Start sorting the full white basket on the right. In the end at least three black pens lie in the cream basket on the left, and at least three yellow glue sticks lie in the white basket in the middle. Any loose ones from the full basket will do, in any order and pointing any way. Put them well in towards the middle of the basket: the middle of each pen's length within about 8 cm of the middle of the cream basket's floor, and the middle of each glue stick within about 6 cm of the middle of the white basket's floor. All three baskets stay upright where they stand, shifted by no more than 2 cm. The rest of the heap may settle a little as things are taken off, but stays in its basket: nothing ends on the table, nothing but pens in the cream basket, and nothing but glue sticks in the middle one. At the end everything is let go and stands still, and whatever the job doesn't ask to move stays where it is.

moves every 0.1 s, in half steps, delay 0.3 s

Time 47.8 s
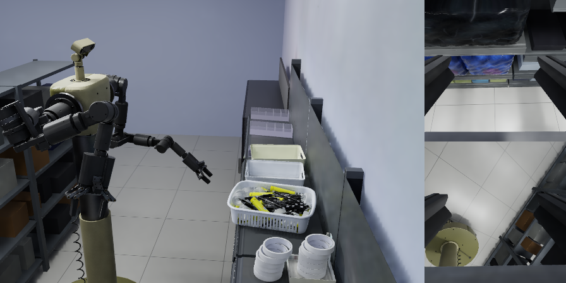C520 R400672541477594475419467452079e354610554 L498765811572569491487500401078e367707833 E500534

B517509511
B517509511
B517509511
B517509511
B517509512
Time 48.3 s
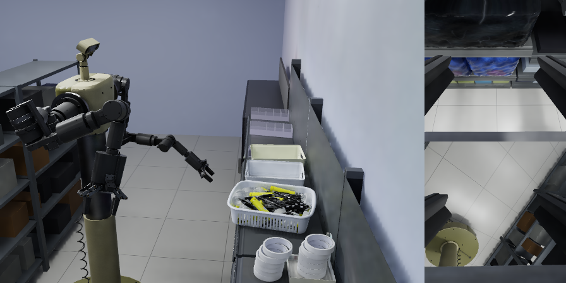C520 R409672545478594474420467450079e363610556 L502765816572569493490500401078e369707835 E500534

B517509512
B517509512
B517509511
B517509511
B517509511
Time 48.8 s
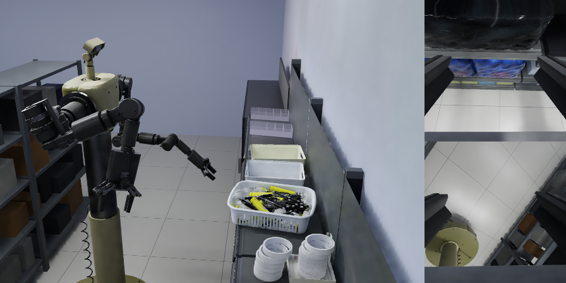C520 R420672549478594473421467448079e374610559 L505765823572569495492500400078e372707838 E500534

B517509511
B517509511
B517509511
B517509512
B517509512
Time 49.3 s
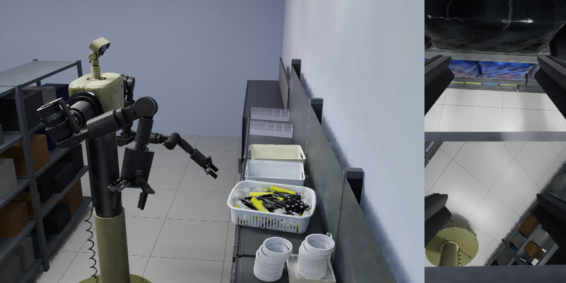C520 R431672554479594473423467446079e384610563 L508765830572569497495500400078e375707842 E500534

B517509511
B517509511
B517509511
B516509511
B517510512
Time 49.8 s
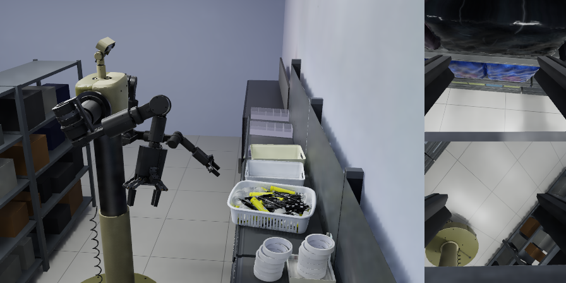C520 R442672559480594472424467444079e395610566 L511765837573569499498500400078e378707845 E500534

B517509511
B517509511
B517509511
B517509511
B517509512
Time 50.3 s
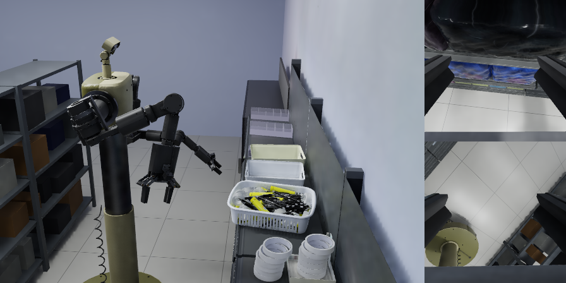C520 R452672564481594472426467442079e405610570 L514765844573569501501500400078e380707848 E500534

B517509512
B517509512
B517509511
B517509511
B517509511
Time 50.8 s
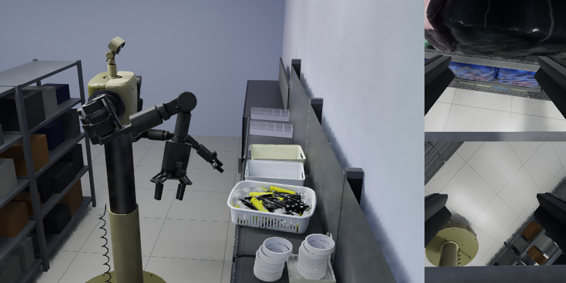C520 R462672569481594471427467440079e415610574 L517765851573569503503500400078e383707852 E500534

B517509511
B517509511
B517509512
B517509512
B517509512
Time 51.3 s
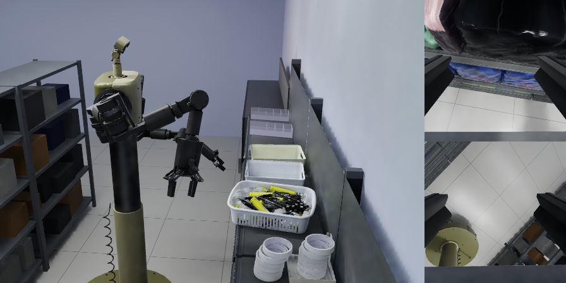C520 R472672575482594471429467438079e425610579 L519765858572569505506500400078e385707855 E500534

B517509511
B517509511
B517509511
B517509511
B517509511
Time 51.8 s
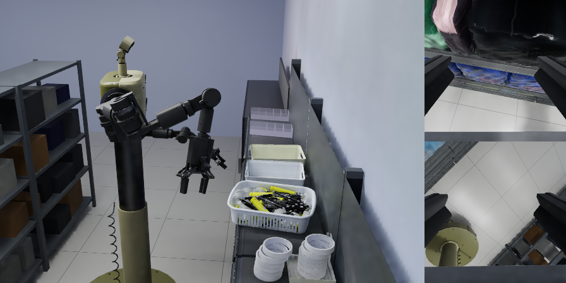C520 R483672581483594470431467436079e435610584 L521765865572569507509500400078e388707859 E500534

B517509512
B517509511
B517509512
B517509512
B517509511
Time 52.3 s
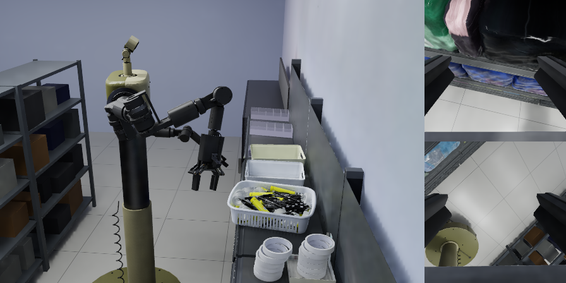C520 R492672587484594470433467434079e445610589 L523765872572569509511500401078e390707862 E500534

B517509511
B517509511
B517509511
B517509512
B517509512
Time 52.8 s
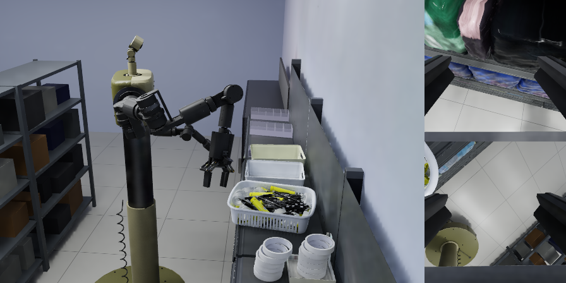C520 R502672594485594469434467432079e454610594 L525765880572569510514500401078e392707866 E500534

B517509511
B517509511
B517509511
B517509511
B517509512
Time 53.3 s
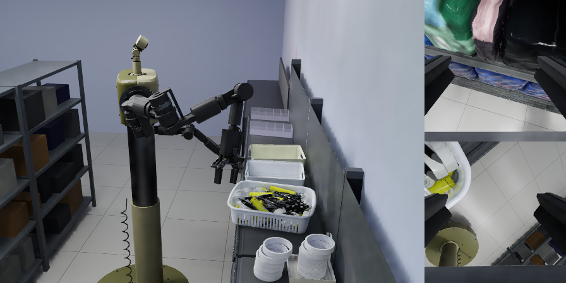C520 R511672601485594469436467430079e464610599 L527765887571569512517500401078e394707870 E500534

B517509512
B517509511
B517509511
B517509511
B517509511
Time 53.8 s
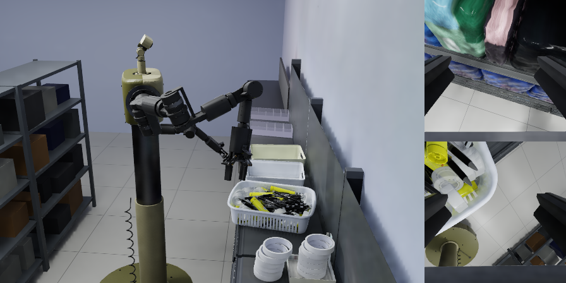C520 R521672608486594469438467429079e473610605 L528765895571569514520500402078e396707873 E500534

B517508511
B517508512
B517508512
B517509512
B517509511
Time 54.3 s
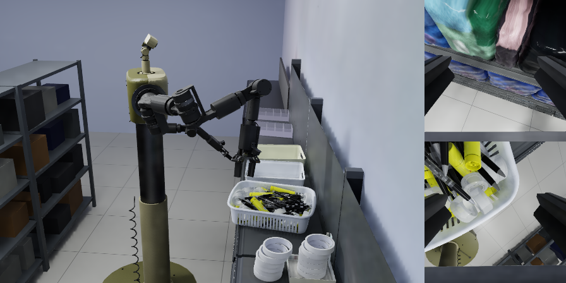C520 R530672615487594468440467427079e482610611 L530765902571569516522500402078e398707877 E500534

B517509511
B517509511
B517509511
B517509511
B517509512
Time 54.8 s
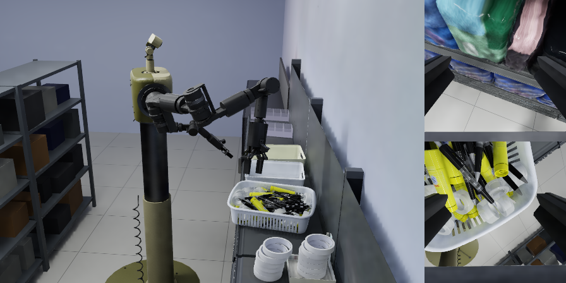C520 R539672623488594468442467425079e491610617 L531765909570569518525500403078e400707881 E500534

B517509512
B517509511
B517509511
B517508511
B513506508
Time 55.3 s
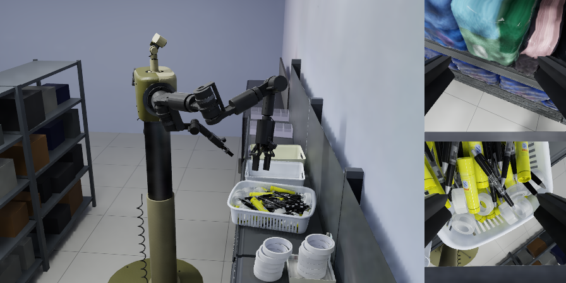C520 R547672631489594468444467424079e500610624 L531765917570569520528500404078e401707885 E500534

B509504505
hold
hold
hold
hold
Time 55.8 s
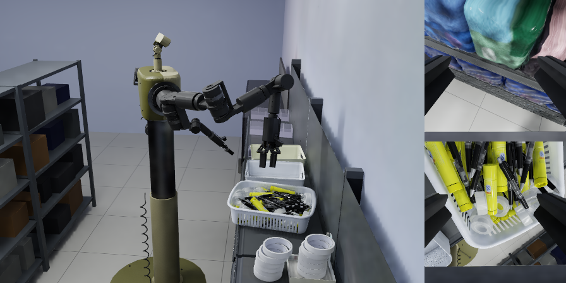C520 R554672637490594467446467423079e507610629 L532765923569569522530500404078e403707888 E500534

hold
R495518494496498499460
R493536488491496495460
R489554480485496494462
R488564478481496492482
R491548483487496494500
R493532488492496498500
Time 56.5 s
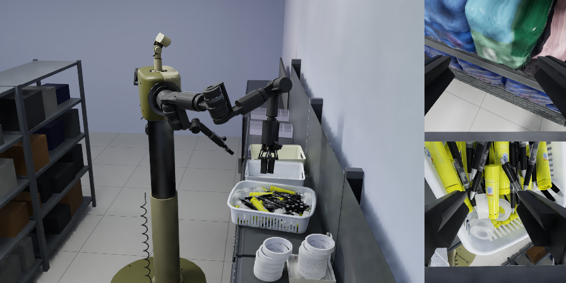C520 R554677637492593463447465423040e506611628 L532765923569569522530500405078e403707888 E500534

R497514495
R499504498
hold
hold
R499506496
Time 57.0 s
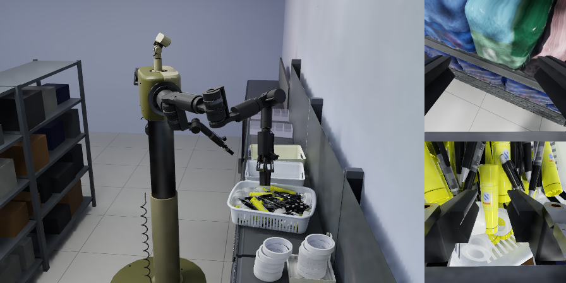C520 R552686633497589455448460425030e503614626 L532765923569569522530500405078e403707888 E500534

R498512493
R497514491
R497516489
R499516489
R498514491
R498512491
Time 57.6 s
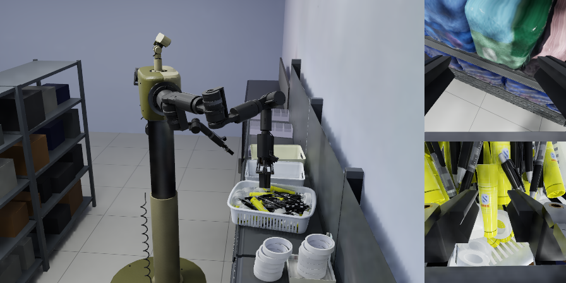C520 R552689632497589455447460425030e502615625 L532765923569569522530500405078e403707888 E500534

R498512491
R501510496
R501506502
R504500507
R506498508
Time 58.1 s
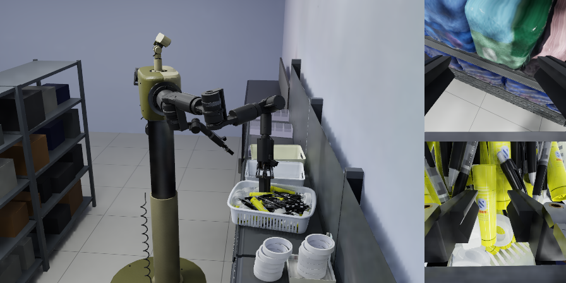C520 R551692630497589455447460425030e501616624 L532765923569569522530500405078e403707888 E500534

R504500507
R503500509
R505500510
R506500508
R503500505
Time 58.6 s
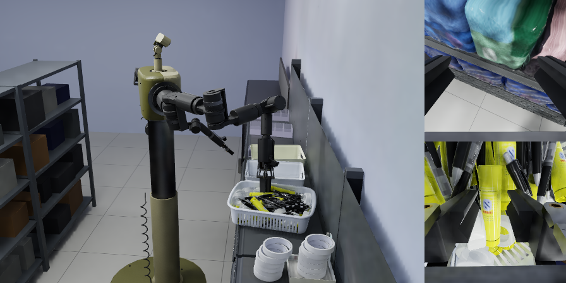C520 R552693631497589455448460425030e502616625 L532765923569569522530500405078e403707888 E500534

hold
hold
hold
hold
R498504493
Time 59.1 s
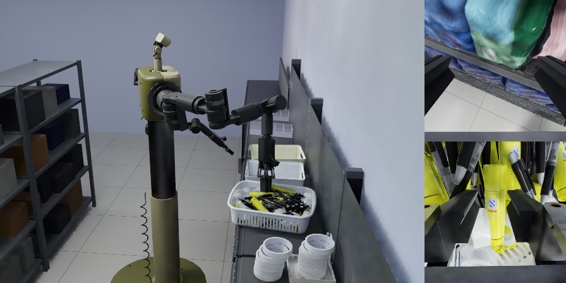C520 R553693632497589454448459425030e503616626 L532765923569569522530500405078e403707888 E500534

R495508488
R497508491
R498510493
R500510494
R500510494
R499506496500502500487
R499502498500502500487
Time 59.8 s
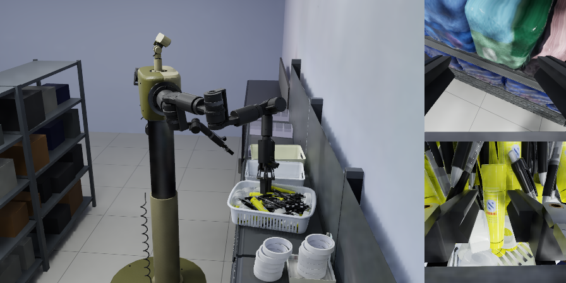C520 R553694631497589455447460425030e502616625 L532765923569569522530500405078e403707888 E500534

R500500500500500500490
R500500500500500500494
R500500500500500500494
R500500500500500500494
R500500500500500500504
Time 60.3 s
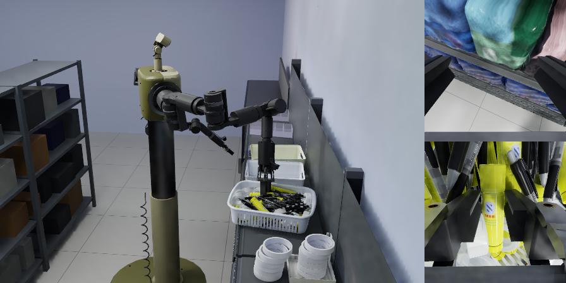C520 R553695630496589455447460425024e502616625 L532765923569569522530500405078e403707888 E500534

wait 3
R499490502
R496478505
R496472505
R496472505
R497464503
R498456501
R499452502
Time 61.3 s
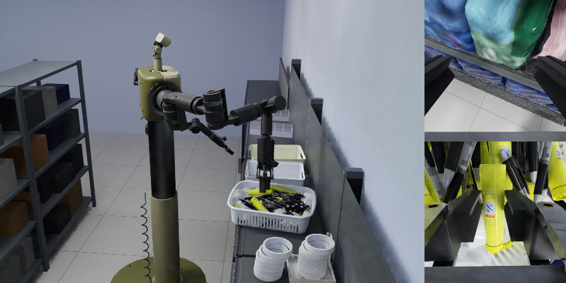C520 R551692630496589454447459426024e502615625 L532765923569569522530500405078e403707888 E500534

R501452502
R502464501
R500476500
R498490499
hold
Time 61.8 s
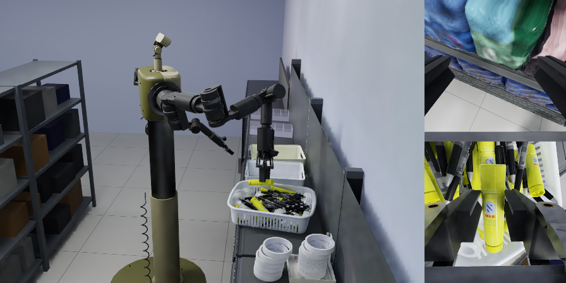C520 R551680631496589454447459426024e502613625 L532765923569569522530500405078e403707888 E500534

hold
hold
R505500518504496501500
R513502535505492504500
R523506563511484505500
R529508586518478509500
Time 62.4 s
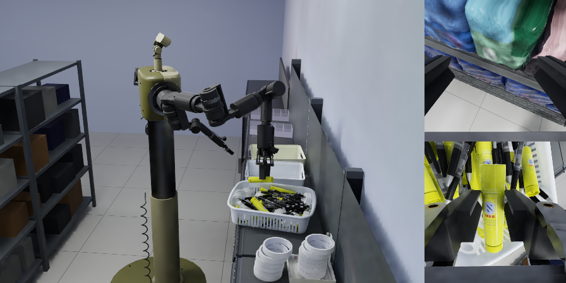C520 R551678631496589455447460425024e503612626 L532765923569569522530500405078e403707888 E500534

R534508604522476511500
R536510617522474511500
R536520617523470513500
R537532615527468514500
R529558592518478509500
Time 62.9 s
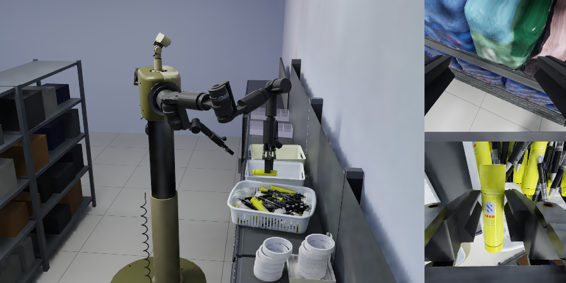C520 R558679652496595468464468412024e512611633 L532765923569569522530500405078e403707888 E500534

R521582569511488505500
R510584538505494504500
R503578518
R500558506
R500540500
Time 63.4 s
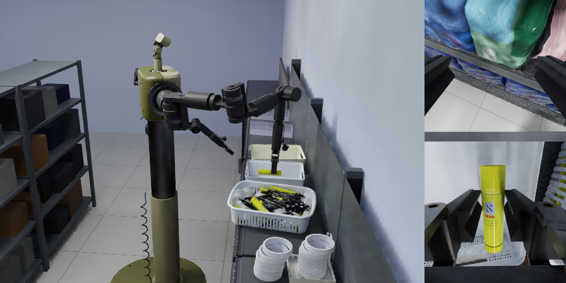C520 R567693677493598484486483403024e522615644 L532765923569569522530500405078e403707888 E500534

R500530500
R500522500
R500512500500500500514
R500504500500500500511
R500500500500500500508
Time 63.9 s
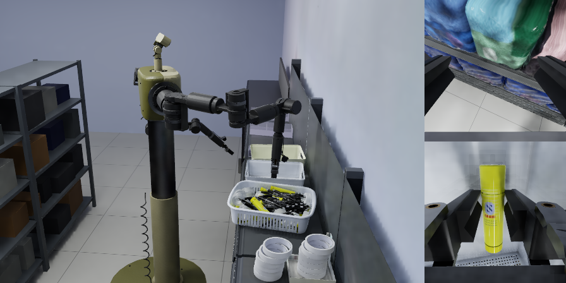C520 R567706679493598484487483402024e523620645 L532765923569569522530500405078e403707888 E500534

hold
hold
hold
hold
hold
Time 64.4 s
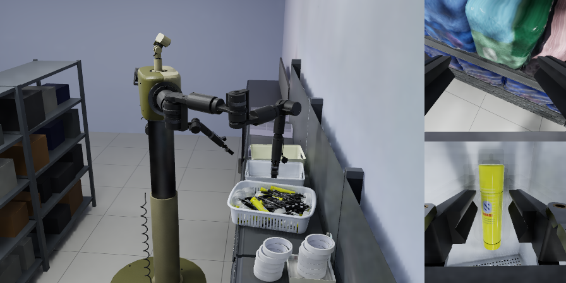C520 R567707679493598484487483402033e523620645 L532765923569569522530500405078e403707888 E500534

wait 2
R500482500
R498464499
R498434491
R498410485
R493408454506510493500
R491410426510520488500
R486438400513526485490
R481468382516530482490
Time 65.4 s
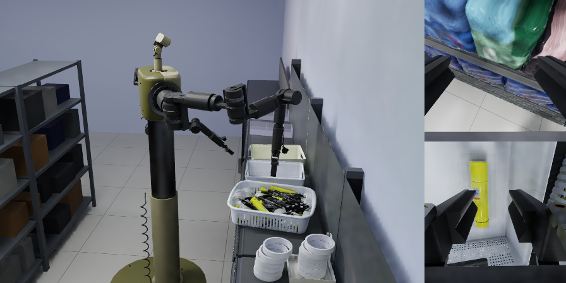C520 R566692676493598484486483403033e521616642 L532765924569569522530500405078e403707888 E500534

R481480377516530480493
R479484375516530482500
R479486375515532484500
R481486375518532482500
R479486375516530482500
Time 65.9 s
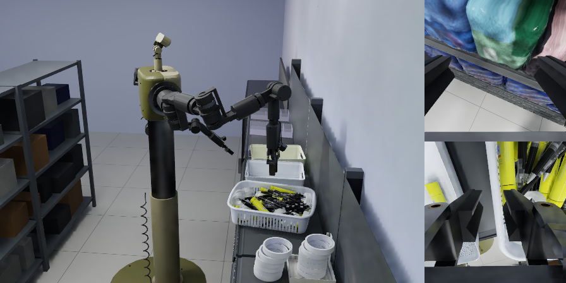C520 R562680647505600497461499408021e498615622 L532765924569569522530500405078e403707888 E500534

R478486377516530482500
R482490384516530482500
R484496393515530484500
R496518428509520490500
R508540461506510495500
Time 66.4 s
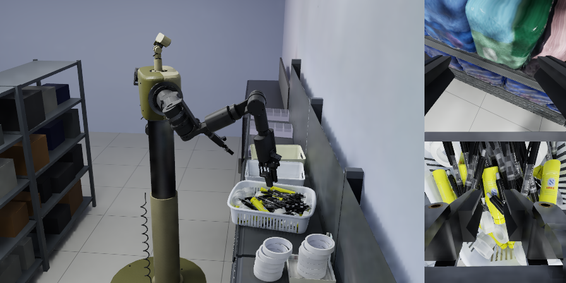C520 R556676614523597508439521424021e475622613 L532765923569569522530500405078e403707888 E500534

R509538484
R507528496
R504512499
hold
hold
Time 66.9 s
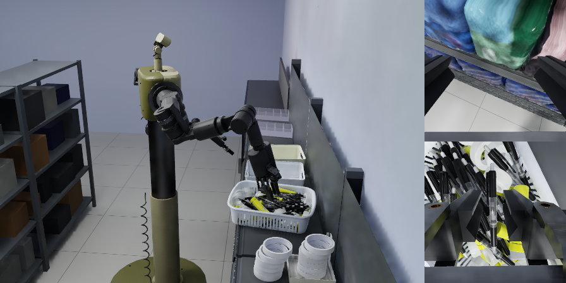C520 R556682600531594511431531434021e468624612 L532765923569569522530500404078e403707889 E500534

hold
R503508503
R507514504
R508514502
R508514502
R508516502500498500500
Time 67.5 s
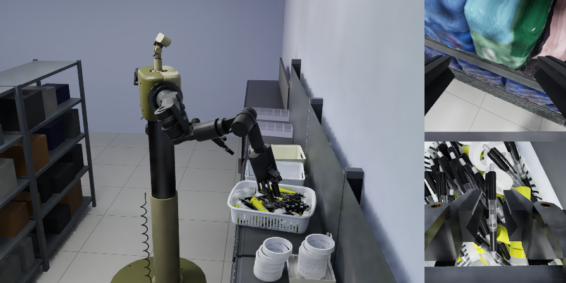C520 R557684600531594511431531434021e467624612 L532765923569569522530500404078e403707889 E500534

R507514504
R505512504
R504512501
R504512501
R504512501
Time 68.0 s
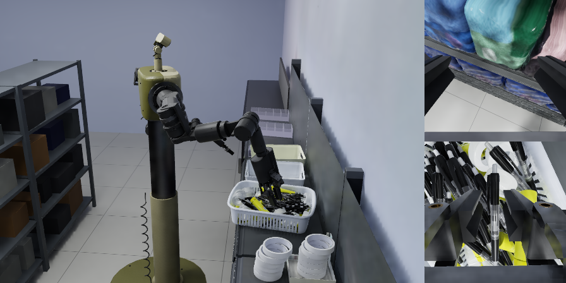C520 R559688601531594511432531433021e468624612 L532765923569569522530500404078e403707889 E500534

R504510501
R504510501
R502506501500500500484
R502502501500500500484
R500500500500500500491
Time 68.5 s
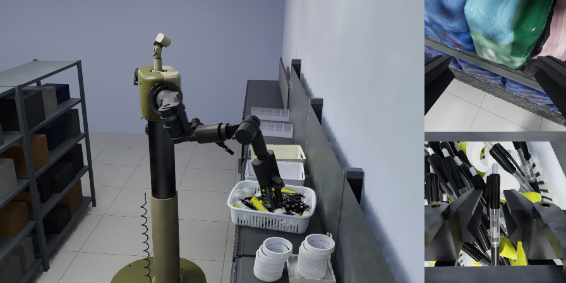C520 R560691601531594511432531433021e468624612 L532765923569569522530500404078e403707889 E500534

R500500500500500500492
R500500500500500500492
R500500500500500500492
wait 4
R496488499
R492476498
R492468498
R494462498
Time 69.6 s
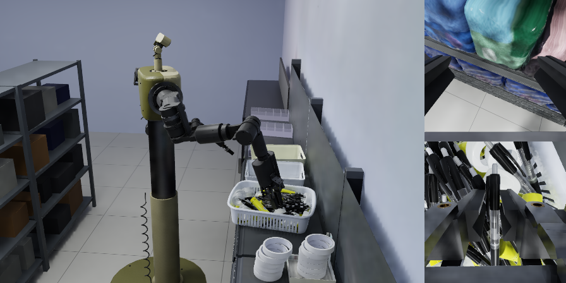C520 R560691601531594512432530433014e468624612 L532765923569569522530500404078e403707889 E500534

R499466498
R500476500
R500488500
R502496501
hold
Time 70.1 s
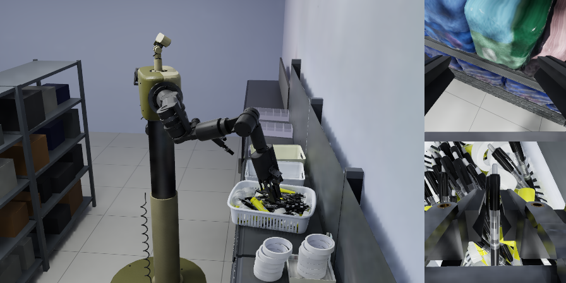C520 R558683601531595511432530433014e469624612 L532765923569569522530500404078e403707889 E500534

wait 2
R503500518500496500490
R504500537500494500490
R509500567498490499490
R515502592498486501490
R517502611498484501490
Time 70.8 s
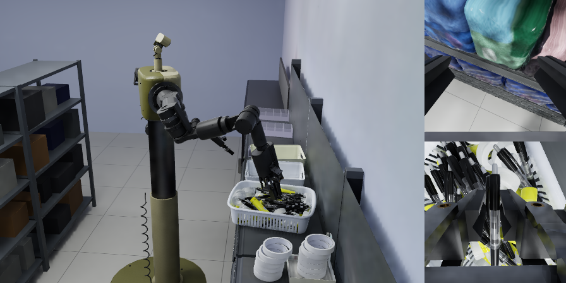C520 R559682603531594512433530432014e470623612 L532765923569569522530500404078e403707889 E500534

R518502624498482501490
R517502626497480503490
R519502627495480503490
R520502629496480501490
R519502627498480501490
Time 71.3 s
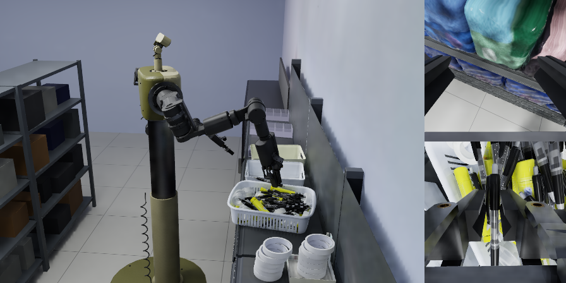C520 R564682631528595514442528423014e474622613 L532765923569569522530500404078e403707889 E500534

R517502626498482501490
R518502628498482501490
R518502628497480503490
R518502628497480503490
R518502628498480501490
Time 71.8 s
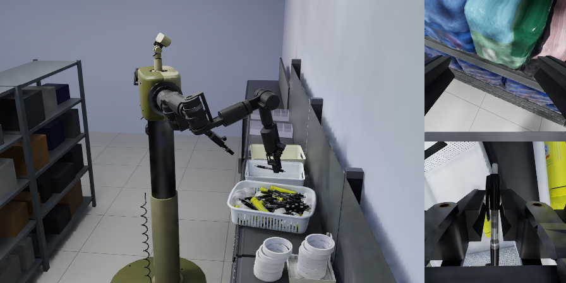C520 R569682665525596515456525414014e490617618 L532765923569569522530500404078e403707889 E500534

R518502628496480501490
R518502630496480501490
R518502630498480501490
R518502628497480503490
R518502628497482503490
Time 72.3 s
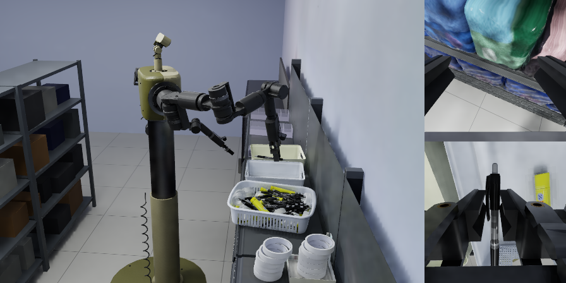C520 R574683699519597516471521407014e512611634 L532765923569569522530500404078e403707888 E500534

R515508627498480501490
R514514629498478501490
R513544610498482501490
R511572591498486501490
R506582558498494501490
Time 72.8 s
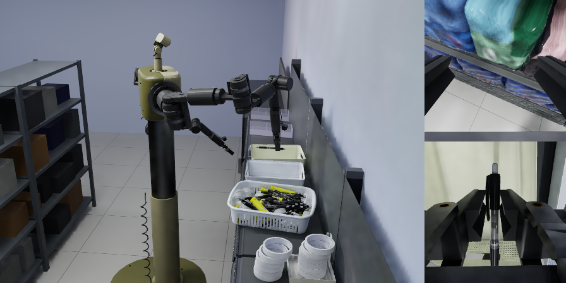C520 R579684734515597517488519402014e530610659 L532765923569569522530500405078e403707888 E500534

R501578525
R500560508
R499544502
R498532499
R500522500
